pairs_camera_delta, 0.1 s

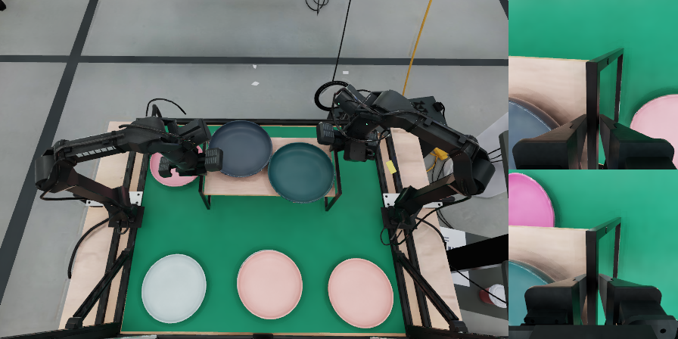R 246 -64 920, -31 40 86, 95 14 27, 11. L -153 12 881, 32 39 86, -95 12 30, 12. Camera 1013, 0 -41 -91

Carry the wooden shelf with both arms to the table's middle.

R: position x=+5 y=+42 z=-17 rotation rx=-0.1 ry=+0.0 rz=+0.3 grip=-11 | L: position x=+3 y=+42 z=-17 rotation rx=-0.4 ry=+0.1 rz=-0.1 grip=-12
